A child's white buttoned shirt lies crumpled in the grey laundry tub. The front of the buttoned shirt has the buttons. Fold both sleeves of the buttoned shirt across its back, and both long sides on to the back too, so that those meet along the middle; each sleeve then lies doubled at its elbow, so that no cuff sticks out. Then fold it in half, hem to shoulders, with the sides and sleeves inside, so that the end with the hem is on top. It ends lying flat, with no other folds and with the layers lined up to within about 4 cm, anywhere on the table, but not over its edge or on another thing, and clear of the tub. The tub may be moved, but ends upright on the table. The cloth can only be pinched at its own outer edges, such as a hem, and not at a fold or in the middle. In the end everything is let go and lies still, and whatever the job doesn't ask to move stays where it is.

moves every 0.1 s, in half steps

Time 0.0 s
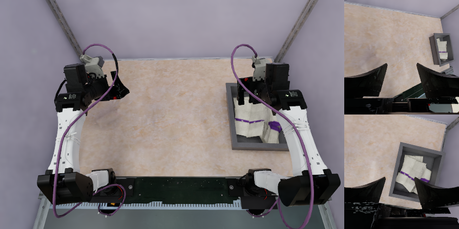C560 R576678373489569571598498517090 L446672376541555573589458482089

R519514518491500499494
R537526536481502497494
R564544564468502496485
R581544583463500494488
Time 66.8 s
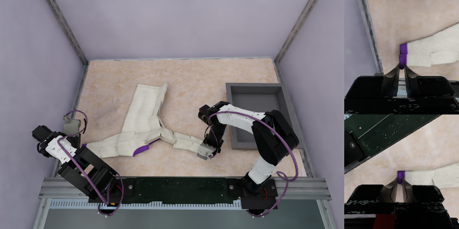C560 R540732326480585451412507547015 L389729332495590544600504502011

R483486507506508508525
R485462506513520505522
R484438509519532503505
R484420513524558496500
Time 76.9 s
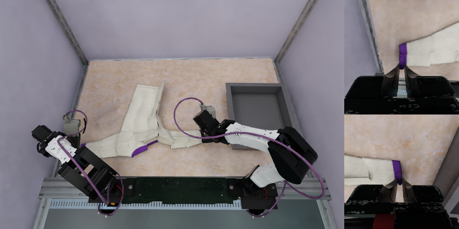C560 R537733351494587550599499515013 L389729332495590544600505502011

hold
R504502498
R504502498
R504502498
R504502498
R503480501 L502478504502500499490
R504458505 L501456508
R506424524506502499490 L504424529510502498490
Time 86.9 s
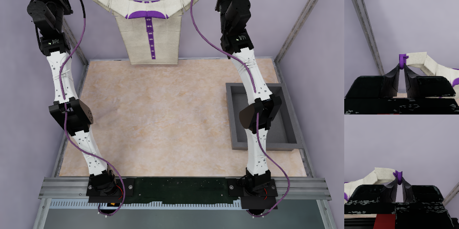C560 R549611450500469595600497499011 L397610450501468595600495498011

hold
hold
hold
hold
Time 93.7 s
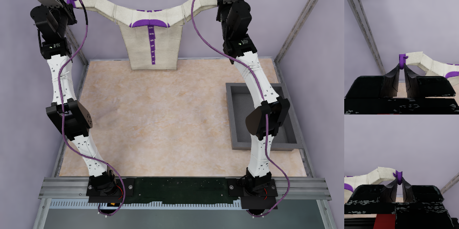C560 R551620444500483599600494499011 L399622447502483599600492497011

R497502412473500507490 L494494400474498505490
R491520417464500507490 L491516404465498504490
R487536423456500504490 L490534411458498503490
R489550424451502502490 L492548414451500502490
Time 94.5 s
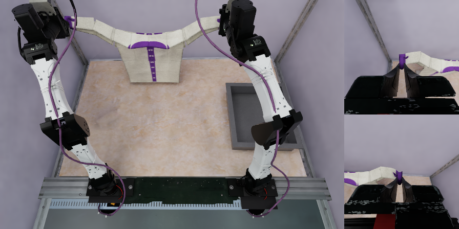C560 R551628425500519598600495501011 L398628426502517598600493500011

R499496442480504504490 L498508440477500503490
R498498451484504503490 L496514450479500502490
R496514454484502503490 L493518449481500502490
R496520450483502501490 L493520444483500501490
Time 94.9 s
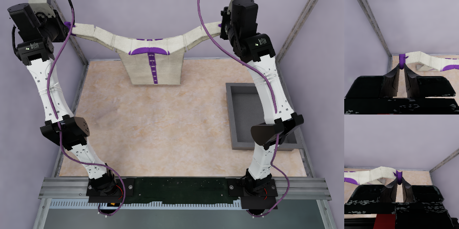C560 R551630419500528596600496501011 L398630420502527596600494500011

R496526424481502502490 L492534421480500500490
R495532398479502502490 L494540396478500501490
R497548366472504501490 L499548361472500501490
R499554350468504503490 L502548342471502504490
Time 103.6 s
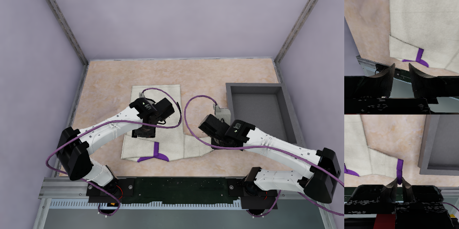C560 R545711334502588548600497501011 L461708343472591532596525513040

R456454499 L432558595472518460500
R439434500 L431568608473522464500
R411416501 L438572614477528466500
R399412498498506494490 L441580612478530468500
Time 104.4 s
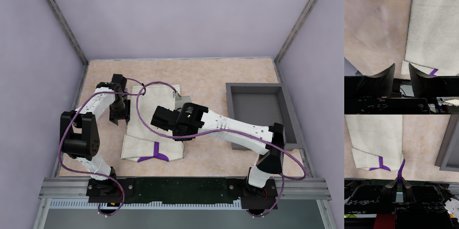C560 R505690335501588548600496505011 L437725366493599511599505510040

R381528497499510477490 L520530533505516487500
R384546500501508476490 L519522524503514488500
R402570499504508489490 L518520516502510490500
R412582498511506504490 L516520513501510491500
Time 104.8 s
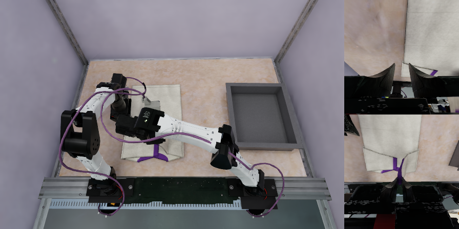C560 R482699335507588548599490503011 L438726368496599514600503507040

R441578499509506505490 L514520512499508492500
R440566506508506509490 L515520509499508492500
R453552512506506508490 L512520508497506493500
R466538512504504505490 L509512505499504494500
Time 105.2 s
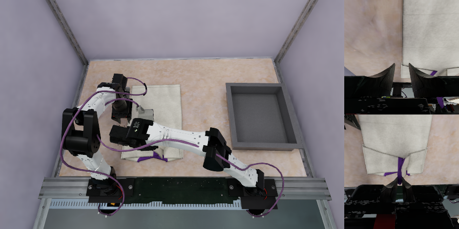C560 R475710334507587549600491502011 L439728369499599514600501505040

R478514509505504507514 L505506502
R482502508504502509514
R475498508506502515529
R470496511505502517518 L498502494
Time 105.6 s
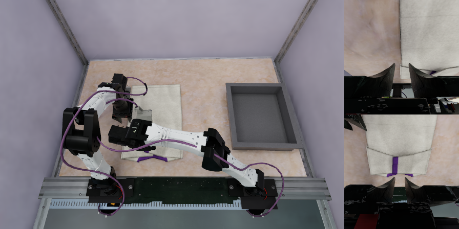C560 R472711335505587550600494501029 L440728370501599514600499504040

R480478519507502517511 L498500494
R495458528511502515500 L498502494
R532448549513502499500 L498500496
R568440571515502485500 L498500496
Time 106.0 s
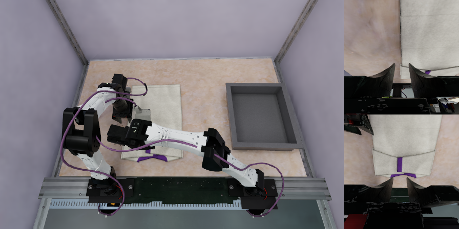C560 R469710336500586552600499501041 L440729370501599514600499504040

R601460594524500485500
R628480615534502492500
R641508625542500502500
R618518632549498514500
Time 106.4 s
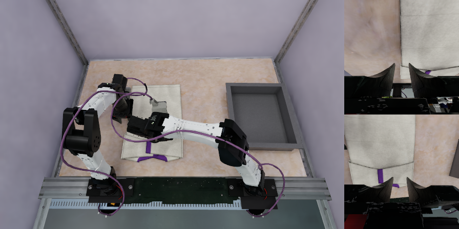C560 R489712347511581558599487500041 L440729370501599514600499504040

R585532631553494521500
R567544626553494521500
R543540606545494520500
R525530589539496520500
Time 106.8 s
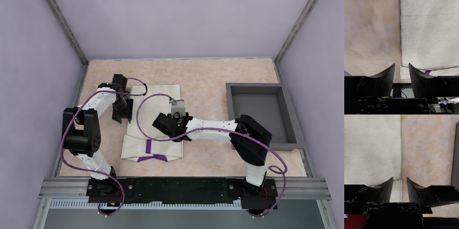C560 R507725363507569572599490500041 L440729370501599514600499504040

R500506565532496519500
R494494546524498516500
R492484532518500512500
R501486523512500508500
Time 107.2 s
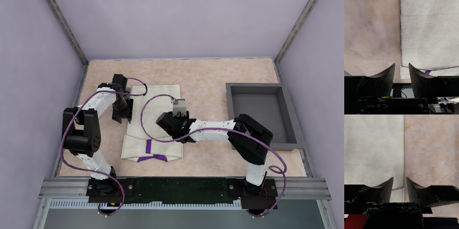C560 R505726368501563578600497502041 L440729370501599514600499504040

R511492515508502503500
R516496513507502501500
R519498509504502500500
R519498509
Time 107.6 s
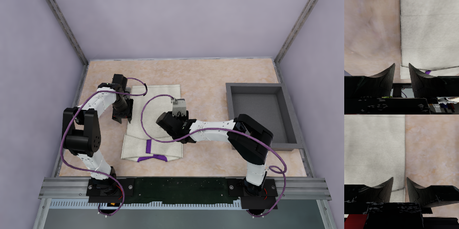C560 R505727369500562579600497502041 L440729370501599514600499504040

R517494508
R508486509505502502500
R501484506504502505500
R499490503
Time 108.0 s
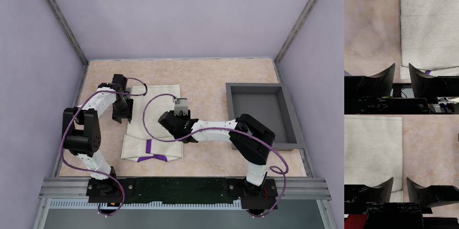C560 R506725370501560580600498501041 L440729370501599514600499504040

hold
R502504499
R501506497
R501506497
R501506497
R501506497
R501504497
R502504499
R502504499
R502504499
R501504497
R502504499
R502504499
R502504499
R501504497
R501522497498500496500 L504516498
R502542495 L507534497
R502556495500502496500 L508548499
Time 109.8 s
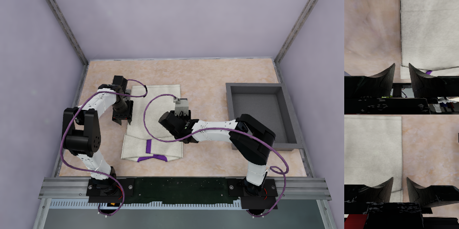C560 R507726370501560580600497501041 L440730368501599512600499504040

R499566498 L512554508
R493550503 L513546516
R490530507504502505500 L512544519
R487518506504500505500 L510536518
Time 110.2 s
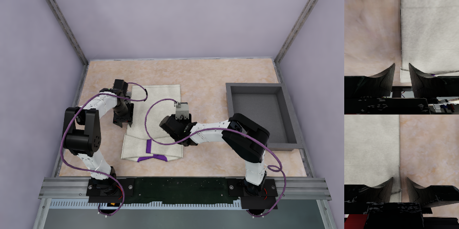C560 R509733369504560580600495499040 L440735367501599513600499504040

R487518501 L509528516
R487518501 L509522511
R487518499 L508520509
R488518498499498503460 L509520507499500503460
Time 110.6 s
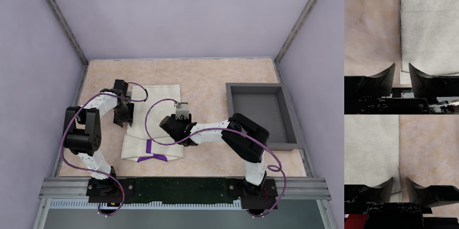C560 R508733370503559580600496499033 L440736368501599514600499504033

R488518498499498503460 L509520507498500501460
R494518496497498499475 L507518506498500501474
R494516496496498500488 L506510504501502502489
R493516494496498500488 L505510502500502500489
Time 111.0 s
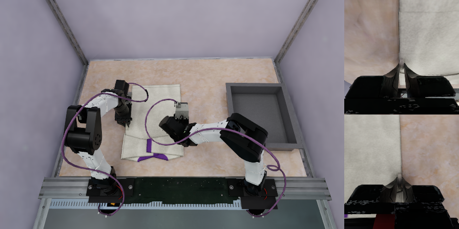C560 R507734371503558582600498498012 L440737369500599514600499505011

R499516492494498496488 L503510503500500500489
R501506491494496496490 L505500502
R505496491493496494490 L505490502
R505496491493496494490 L505490502
R505496491493496494490 L505490502
R504496489493496494490 L506490504
R504496489493496494490 L505490502
R504496489493496494490 L503490503
R505496491493496494490 L503490503
R505496491493496494490 L503490503
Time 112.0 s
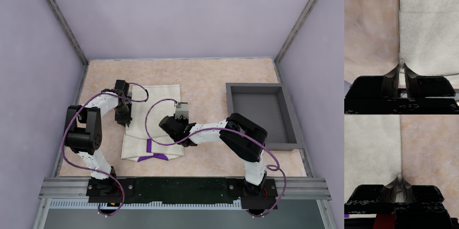C560 R507734371503557582600499497012 L440737369500599514600499505011

R504496489493496494490 L504492505
R504496489493496494490 L504492505
R504496489493496494490 L502494504
R505496491493496494490
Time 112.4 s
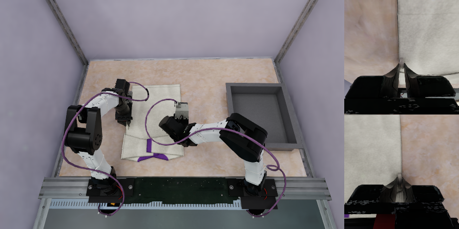C560 R507734371503557582600499497012 L441736369500599514600499505011

R505496491493496494490
R505496491493496494490
R504496489493496494490 L505482502500500511490
R504496489493496494490 L510462502501500522490
R504496489493496494490 L522440501502502534490
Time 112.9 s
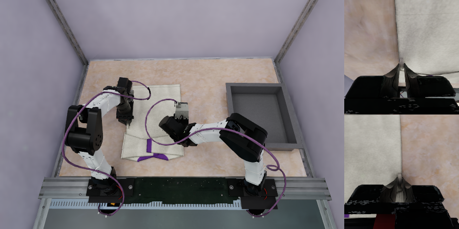C560 R507734371503557582600499497012 L442734369498599514600502504011

R505496491493496494490 L527428497500500546490
R505496491493496494490 L535430489499496555490
R505496491493496494490 L537438484497492560490
R504496489493496494490 L541460480495490559490
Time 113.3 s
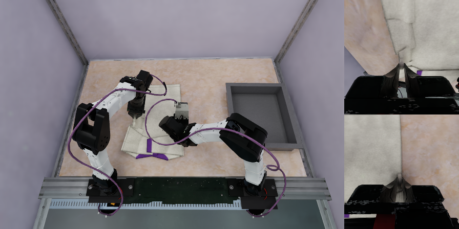C560 R507734371503557582600499497012 L452722372480596519598521500011

R504496489493496494490 L543472477494488557490
R504496489493496494490 L543492479496488545490
R505496491493496494490 L546504480496488537490
R505496491493496494490 L533514481498490527490
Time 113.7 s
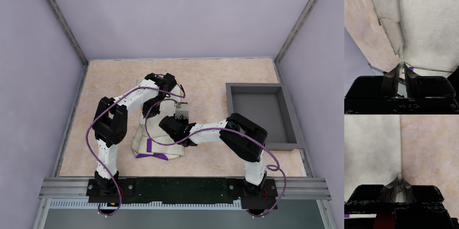C560 R507734371503557582600499497012 L465720371462591517592539500011

R505496491493496494490 L525520487500490520490
R504496489493496494490 L507514491500492515508
R504496489493496494490 L494508496500494511500
R504496489493496494490 L492498497500496504524
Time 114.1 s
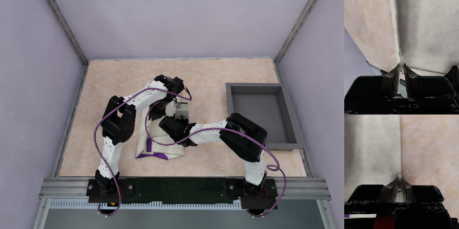C560 R507734371503557582600499497012 L470723370457589515590543503012

R505496491493496494490 L495492498499498498524
R505496491493496494490 L504486500499498477523
R503496492493496494490 L514478503499500457507
R501496493494496496490 L510476513499502433500
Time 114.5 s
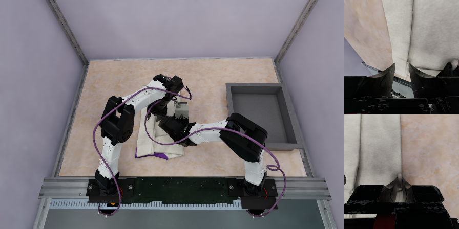C560 R507733371503558581600498498012 L473722370467593514594533503040

R501496493 L494474522502502419500
R500496496 L481488528503504410500
L484506529503506405500
L494526522505512404500
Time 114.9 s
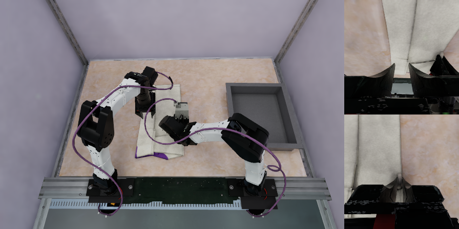C560 R508733370504560580600496499012 L467721372505599511599494510040

R497498503 L502538519508514401500
R496498502 L507540517512514406500
R496498502 L510536518515514409500
R496498502 L515530520519514429500
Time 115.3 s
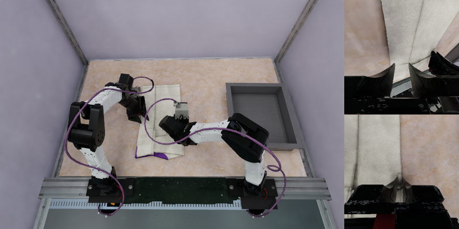C560 R508733370503560580600495499012 L464729371539592508591460514040

R497498503 L520532517520514446500
R497498503 L521532513517514464500
R496498502 L518534506512512477500
L508522503509508485500
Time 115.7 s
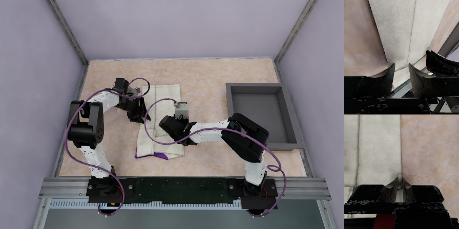C560 R508733370503561580600496499012 L466732374557581512581442508040

L501516502509506490500
L498518496506504493500
L498518494504504494500
L495518493502504495500
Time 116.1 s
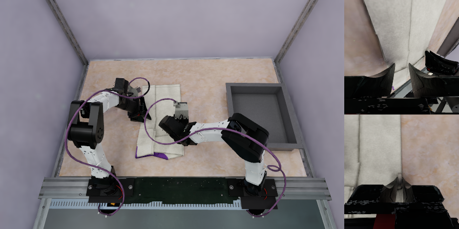C560 R508733370503561580600496500012 L467732374559580514580440506040

L495518493502504495500
L495518493
L493518494
L493518494
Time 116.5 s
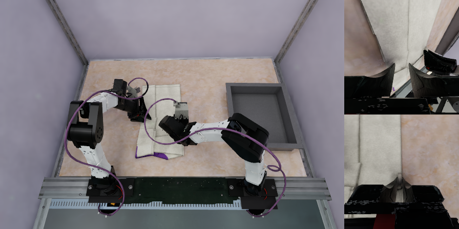C560 R508733370503561580600496500012 L467732374563576514577436504040

L493518494499500507500
L493518494499500507500
L492518492497500508500
L492518492497500508500
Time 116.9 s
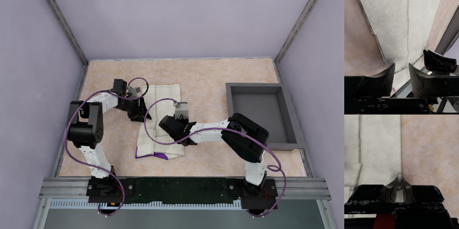C560 R508733370503561580600496500012 L468732375563576515576436504040

L492518492497500508500
L492518492497500508500
R493482503501502493490 L492518492497500508500
R487462506503502486490 L492518492497500508500
R473438507504504474490 L492518492497500508500
R463422505505504465490 L492518492497500508500
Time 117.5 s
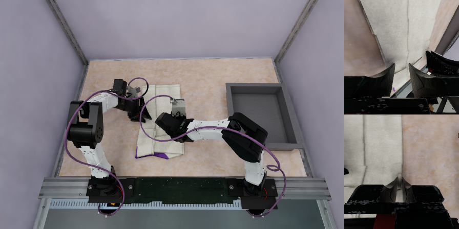C560 R505727371507560580600490499012 L468732375563576515576436504040

R452426499503502457490 L492518492497500508500
R443438490500500454490 L492518492497500508500
R439462485497502453490 L492518492497500508500
R445482484497504451490 L492518492497500508500
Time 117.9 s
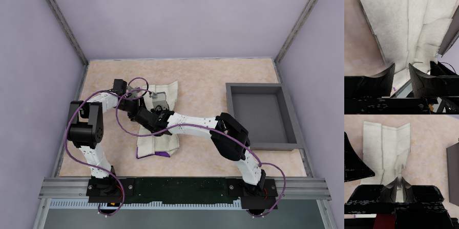C560 R492717373512558581598479500012 L468732375563576515576436504040

R458500488499506457490 L492518492497500508500
R465510489500506465490 L492518492497500508500
R483512492502506473490 L492518492497500508500
R492510492504504479490 L492518492497500508500
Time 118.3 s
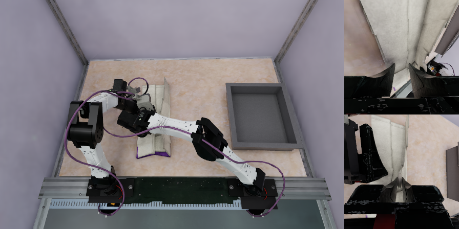C560 R479720372520558579594466501012 L468732375563576515576436504040

R507500495506504482514 L492518492497500508500
R512494497507504486507 L492518492497500508500
R503486497506502499526 L492518492497500508500
R495478498508500509517 L492518492497500508500
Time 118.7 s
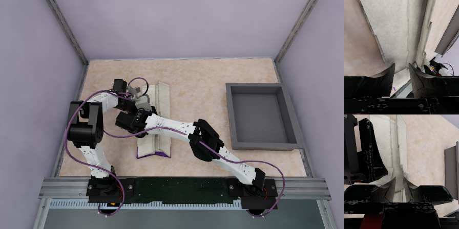C560 R479721372522558578593464500031 L468732375563576515576436504040

R503460492508486525516 L491518493497500508500
R514438487510474539500 L492518492497500508500
R541404478511454552500 L492514492497500508500
R543374484514438564500 L491512493497500508500
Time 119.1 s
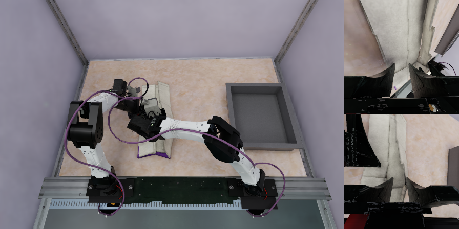C560 R488718365506561579596474513040 L468732375563576515576435504040

R541392478515424561500 L491492493497500508500
R526410480517418556500 L491472493497500508500
R494440466520410546487 L495452504506510513500
R474464444520404537487 L497432519513520516500
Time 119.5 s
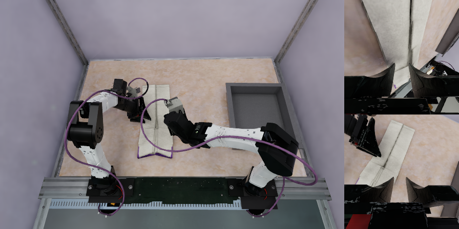C560 R499710359465556575589495545032 L467731374562578513578437503040

R462478427522402532481 L506424543533536521500
R465482417522400530490 L511428556544550522500
R470478415522402532484 L519444555549562527500
R472474414522402532491 L519458555548568531500
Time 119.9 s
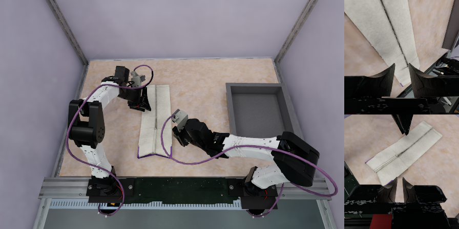C560 R499714346431550553561501579012 L468721384558579518580447472040

R471480417524408531485 L516466556549570533500
R472488419523414529491 L514466557549570533500
R471508436520432526500 L514462557552572534500
R468522457518450521500 L513460560554572534500
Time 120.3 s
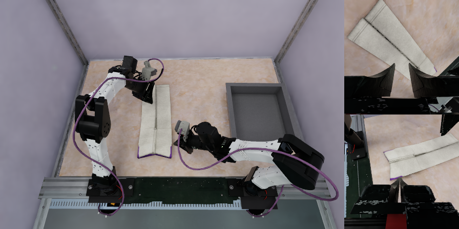C560 R497717335413541526529502596000 L471718395553583519570470436040

R469528478514470518500 L514458559554572534500
R474526490513482514500 L515458561555572533500
R480500498513490516500 L517458565555572531500
R484482503513492516500 L518460566554572529500
